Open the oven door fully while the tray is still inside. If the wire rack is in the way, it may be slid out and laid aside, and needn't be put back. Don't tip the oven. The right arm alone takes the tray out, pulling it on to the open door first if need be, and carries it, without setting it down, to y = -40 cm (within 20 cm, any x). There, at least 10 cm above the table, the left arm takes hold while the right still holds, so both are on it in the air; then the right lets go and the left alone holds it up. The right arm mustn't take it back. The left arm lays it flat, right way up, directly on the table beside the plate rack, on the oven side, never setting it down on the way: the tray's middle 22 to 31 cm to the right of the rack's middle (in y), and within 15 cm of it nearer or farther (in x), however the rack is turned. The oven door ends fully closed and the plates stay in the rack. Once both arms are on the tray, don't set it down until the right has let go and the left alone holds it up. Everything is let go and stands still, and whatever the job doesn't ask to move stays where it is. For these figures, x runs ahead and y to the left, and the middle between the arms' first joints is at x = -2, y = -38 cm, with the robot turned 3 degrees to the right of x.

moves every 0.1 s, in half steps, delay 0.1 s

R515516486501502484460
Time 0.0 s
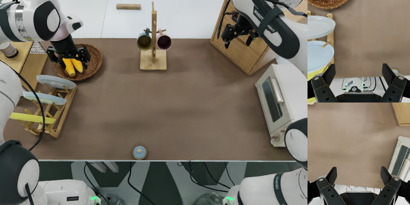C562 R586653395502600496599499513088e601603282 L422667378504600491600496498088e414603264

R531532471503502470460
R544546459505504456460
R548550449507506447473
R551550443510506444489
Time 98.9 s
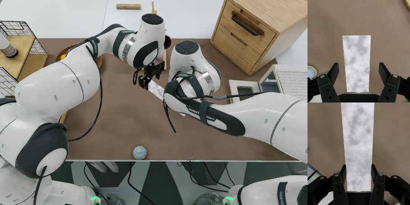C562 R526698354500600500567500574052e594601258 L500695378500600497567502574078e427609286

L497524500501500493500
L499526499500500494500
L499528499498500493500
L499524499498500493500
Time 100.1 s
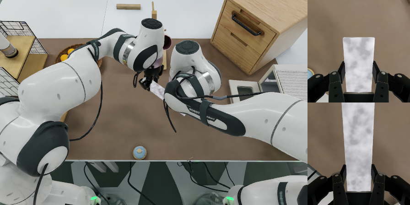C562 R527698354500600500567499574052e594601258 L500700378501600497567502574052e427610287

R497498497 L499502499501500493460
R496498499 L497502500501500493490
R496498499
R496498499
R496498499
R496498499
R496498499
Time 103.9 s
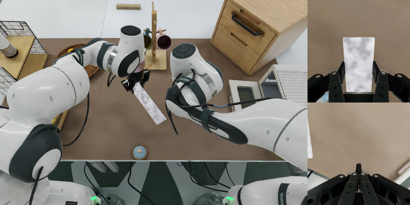C562 R539696351517598502579485560000e593601254 L480709379500600496585502552052e423607282

R580530491521522470500 L425530506505534497490
R583532491519522469500 L422532506505536497490
R577528491520520472500 L431530505505532497490
R579528493518520471500 L427532504505532497490
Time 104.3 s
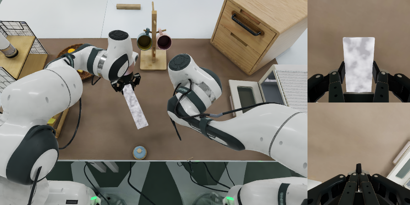C562 R548702350530595504583472549000e592601252 L468714380499600496593502536052e421606280

R582530493519522469500 L424532507505534497490
R576526493518520471500 L430530507505532497490
R579532493518522468500 L428534506505530497490
R583536491519524466500 L428540506505530497490
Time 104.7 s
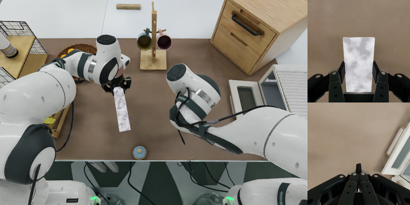C562 R559707348544589505583457535000e591601253 L455720381499600497598501517052e419606279

R569532495517518472500 L445534505507524498490
R572538494515520471500 L449544503507516498490
R579540496515524468500 L452552503506512500490
R564532498513518474500 L465542503504508498490
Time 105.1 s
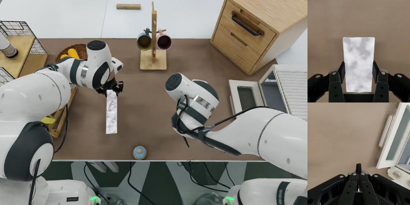C562 R569712346557582504580443521000e590601256 L446726381500600498600500507052e418606279

R565538496514518472500 L466548505503506500490
R572542494515522468500 L469556510
R559534497513516474500 L478548513
R562540496511516475500 L485546514
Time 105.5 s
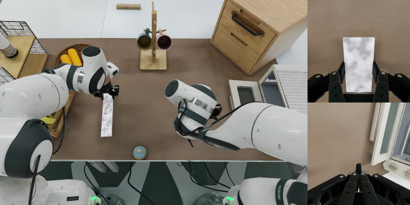C562 R578717344568573500573432509000e590602263 L441733379500600498600500505052e417606281

R566544498513516477500 L491542513
R575550497512512478500 L495540514
R575556497509508481500 L498540514
R574558499506504487500 L498532514
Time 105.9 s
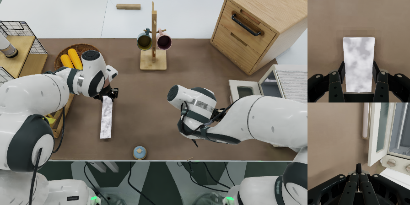C562 R587722344574567497568426500000e590602270 L440737379500600498600500505052e417607283

R569558500504500493500 L498524514
R565554502505496497500 L498516514
R560552505506494500500 L498510514
R544538505506494500500 L498508514
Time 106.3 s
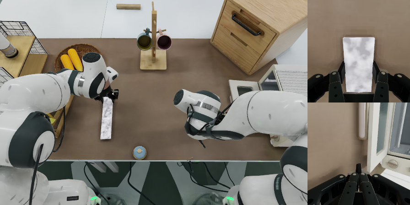C562 R597730343577564494564423497000e592603276 L440739380500600498600500504052e417608285

R537528504504492501500 L499508513
R536522505504492501500 L499508510
R529516504504492501500 L499506510
R531514504504492501500 L499506510
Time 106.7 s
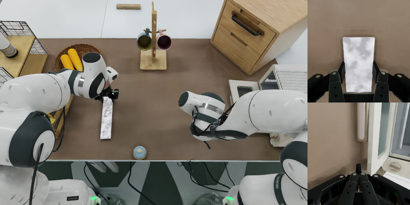C562 R602733343577564494564423497000e593603277 L440739380500600499600500504052e417608285

R530512505504492501500 L499506510
R533512505506492500500 L499506510
R527510506506490500500 L499506510
R526508504506490500500 L500506508
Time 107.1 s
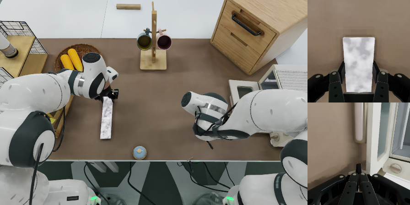C562 R604734343577564493564423497000e594603277 L440740380500600499600500504052e416608285

R526508504504490501500 L500504506
R529508504504492501500 L500502506
R529506504504492501500 L502500504
R529502504506492500500 L502500504
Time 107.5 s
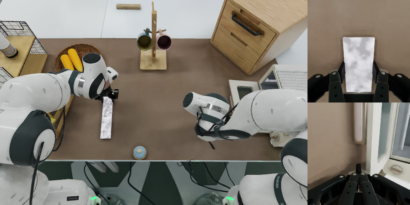C562 R605735343576564493564424497000e594603278 L440740381500600499600500504052e416608286

R527500503504490498500 L502500504
R527498503504490498500 L502500504
R526498501504492498500 L502500504
R524498503504492498500
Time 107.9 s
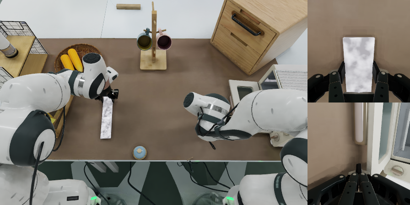C562 R606735343576565494565424497000e594603278 L440740381500600499600500504052e416608286

R524498503504492498500
R524498503504492498500
R524498503504492498500
R524498503504492498500
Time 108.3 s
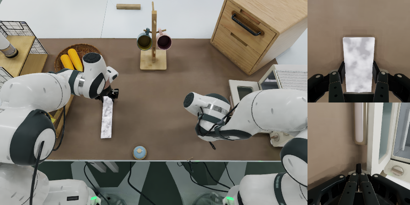C562 R606736343576565494565424497000e594603277 L440740381500600500600500505052e416608286

R523494502504492498500
R517492499503494497500
R511488499
R507490501
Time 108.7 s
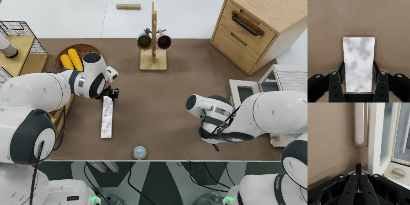C562 R608736343576565497565424498000e594603276 L440740381500600500600500505052e416608286

R504492501
R504492501
R504494501
R504494501
R504494501
R503494500
R503494500
R501494501
R501494501
R501494501
R501494501
R507476501 L500500497500500500519
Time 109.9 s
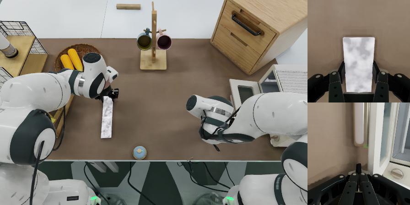C562 R609736343576565497565424498000e594602274 L440740381500600500600500505052e416608286

R510458501 L500500497500500500519
R514440499 L500500497500500500519
R515428495 L500500497500500500512
R519414490
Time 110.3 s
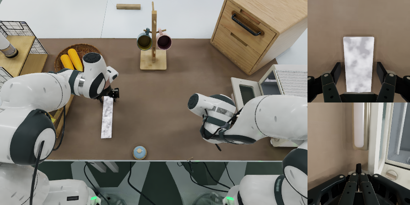C562 R611730344577564499564423498000e593602268 L440740381500600500600500505071e416608286

R522404487
R515426486
R520424483 L501472499
R526420483 L504444498
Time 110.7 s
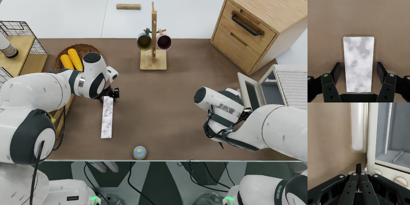C562 R616718345577564499564423498000e591601255 L440740381500600499600500505071e416608286

R543416482 L507412498500500500517
R553414483 L510388498501500499517
R554426481 L511378494503500497516
R553440483 L512380489
